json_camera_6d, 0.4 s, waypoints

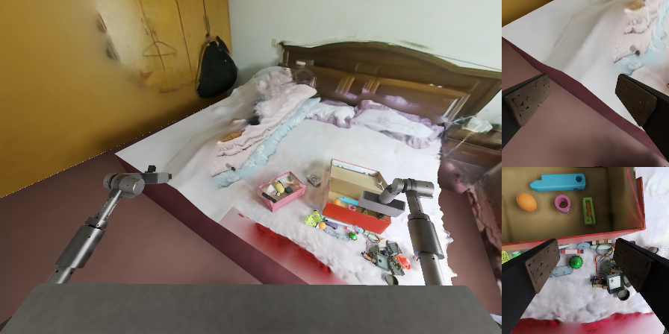R 598 230 849, 24 56 80, 86 26 -44, 62. L -443 48 842, 0 1 100, 100 -2 0, 78. Base. Camera 918, 1 -73 -68
{"right": {"position": [0.598, 0.230, 0.849], "rotation": [0.454, -0.788, 0.416, 0.859, 0.263, -0.439], "gripper": 0.062}, "left": {"position": [-0.443, 0.048, 0.842], "rotation": [-0.015, -1.000, 0.012, 1.000, -0.015, 0.001], "gripper": 0.078}, "base": [0.000, 0.000, 0.000]}

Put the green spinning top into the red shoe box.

{"right": {"position": [0.569, 0.270, 0.845], "rotation": [0.491, -0.759, 0.428, 0.853, 0.317, -0.416], "gripper": 0.062}, "left": {"position": [-0.443, 0.048, 0.842], "rotation": [-0.016, -1.000, 0.013, 1.000, -0.016, 0.002], "gripper": 0.078}, "base": [0.000, 0.000, 0.000]}
